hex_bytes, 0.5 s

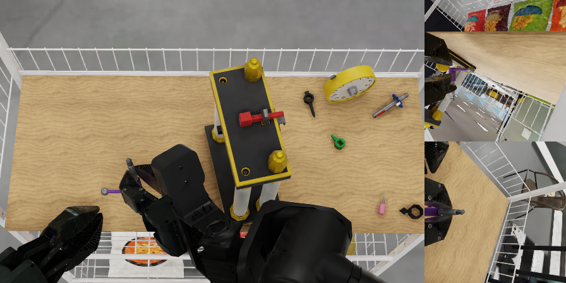R -111 924 298, -52 60 61, 82 15 56, 7. L -171 950 243, 65 25 72, -21 -85 48, 12. Camera 1025, 0 94 35, 100 0 0

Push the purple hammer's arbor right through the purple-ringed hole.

71088A6E686D8559A4FC7805808804800800800DCA
